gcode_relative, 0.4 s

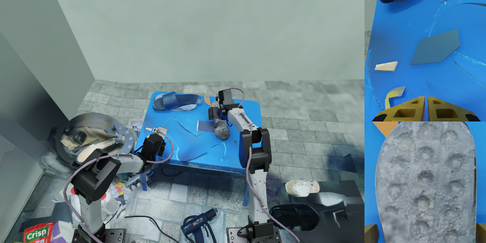R 589 -231 42, 56 5 -83, 6 -100 -2, 75. L 439 99 40, 84 -6 -54, -25 -92 -29, 1. Camera -109 -41 974, 57 1 -82, -1 -100 -2

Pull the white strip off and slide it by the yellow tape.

T1 G91 G1 X0.6 Y0.5 Z-0.1 A0.0 B0.2 C0.1 S58.4
T2 G91 G1 X0.5 Y-0.9 Z0.8 A0.0 B0.0 C0.0 S0.0
